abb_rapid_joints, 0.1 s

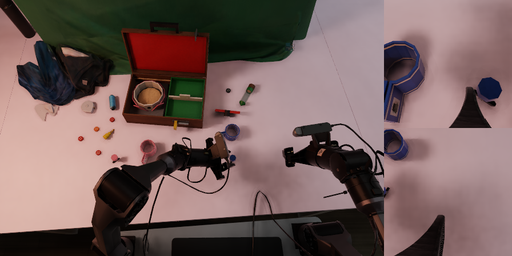R joints 4 58 -42 1 51 -4, 236 -280 168, 46 2 -89, 8 -100 2, 100. L joints -38 112 -55 79 -30 -50, 265 -74 45, 13 -75 -65, -98 -18 1, 43. Camera -2 56 903, 42 -1 -91, -7 -100 -2
T_ROB_R: MoveAbsJ [3.6,58.5,-41.9,1.2,51.3,-3.7], vmax, fine, tool0;
T_ROB_R: g_MoveTo 99.8;
T_ROB_L: MoveAbsJ [-38.1,112.4,-54.8,79.3,-29.6,-49.6], vmax, fine, tool0;
T_ROB_L: g_MoveTo 42.5;

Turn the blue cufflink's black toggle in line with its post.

T_ROB_L: MoveAbsJ [-38.8,113.8,-55.9,77.1,-29.0,-47.7], vmax, fine, tool0;
T_ROB_L: g_MoveTo 41.9;
